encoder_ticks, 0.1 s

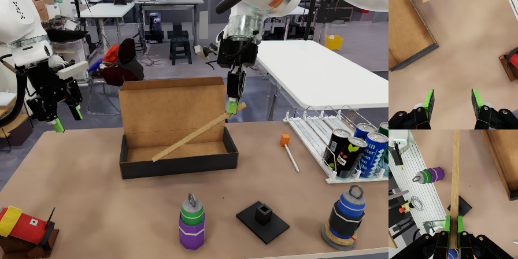R joints 9 17 18 -83 17 80 -38, 468 -95 248, -45 20 -87, 79 -37 -49, 13. L joints -32 -4 29 -115 -13 104 116, 506 332 202, -12 -24 -96, -90 43 0, 60. Camera -149 53 564, 85 -7 -52, -8 -100 0
2147,2242,2255,1107,2241,2956,1613,13,1685,2006,2379,745,1903,3229,3373,60

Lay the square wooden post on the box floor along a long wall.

2133,2261,2255,1091,2269,3005,1546,0,1685,2006,2379,745,1903,3229,3373,60
